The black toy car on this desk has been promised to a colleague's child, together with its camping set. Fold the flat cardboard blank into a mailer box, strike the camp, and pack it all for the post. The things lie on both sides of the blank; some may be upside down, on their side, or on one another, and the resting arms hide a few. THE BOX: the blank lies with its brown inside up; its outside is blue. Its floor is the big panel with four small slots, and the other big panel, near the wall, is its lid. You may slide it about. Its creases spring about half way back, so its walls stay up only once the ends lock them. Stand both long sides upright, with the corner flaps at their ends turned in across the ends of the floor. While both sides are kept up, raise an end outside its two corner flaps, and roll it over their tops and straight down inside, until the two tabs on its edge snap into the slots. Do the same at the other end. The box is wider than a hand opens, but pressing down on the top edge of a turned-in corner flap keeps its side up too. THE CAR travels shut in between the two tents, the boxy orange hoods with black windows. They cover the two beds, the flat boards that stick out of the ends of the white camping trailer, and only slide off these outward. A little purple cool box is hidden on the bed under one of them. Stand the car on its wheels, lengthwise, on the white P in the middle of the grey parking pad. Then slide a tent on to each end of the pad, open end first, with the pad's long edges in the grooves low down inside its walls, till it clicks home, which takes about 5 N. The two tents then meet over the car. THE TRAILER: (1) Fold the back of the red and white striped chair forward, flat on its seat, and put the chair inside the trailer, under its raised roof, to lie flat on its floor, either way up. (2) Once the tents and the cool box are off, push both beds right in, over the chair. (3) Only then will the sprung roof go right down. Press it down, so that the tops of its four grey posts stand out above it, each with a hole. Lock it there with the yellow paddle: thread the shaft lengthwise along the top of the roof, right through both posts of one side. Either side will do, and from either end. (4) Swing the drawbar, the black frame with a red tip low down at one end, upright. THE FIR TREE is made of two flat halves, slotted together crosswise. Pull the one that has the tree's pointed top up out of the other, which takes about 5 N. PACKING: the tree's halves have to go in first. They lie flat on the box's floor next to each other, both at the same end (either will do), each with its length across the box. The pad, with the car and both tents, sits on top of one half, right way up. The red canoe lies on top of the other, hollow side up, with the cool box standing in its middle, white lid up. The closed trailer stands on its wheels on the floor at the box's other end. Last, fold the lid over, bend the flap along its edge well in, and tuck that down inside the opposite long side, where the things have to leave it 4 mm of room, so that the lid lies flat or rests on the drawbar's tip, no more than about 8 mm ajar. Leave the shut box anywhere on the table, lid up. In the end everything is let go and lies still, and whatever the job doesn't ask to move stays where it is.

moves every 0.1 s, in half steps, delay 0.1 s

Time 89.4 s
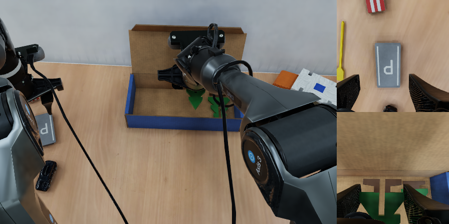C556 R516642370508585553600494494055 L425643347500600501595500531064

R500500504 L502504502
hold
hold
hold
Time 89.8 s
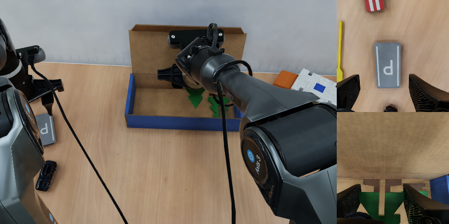C556 R516642371508584554600493495055 L425644347500600500595500531064

hold
R500524502
R500544502
R502546498
R504550494
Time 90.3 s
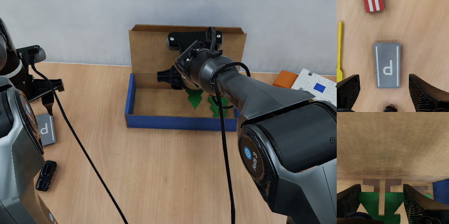C556 R516643372508583555600493497055 L426644347500600501595500531064

R504544494
R504540496
R504536494
R504530494
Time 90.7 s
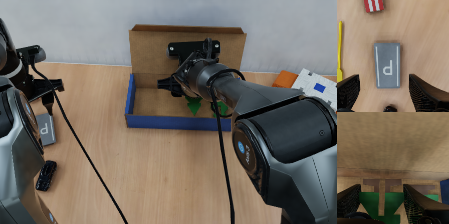C556 R516650372508583555600493497055 L426644347500600501595500531064

R504526494
R506526494
R505526492
R505526492
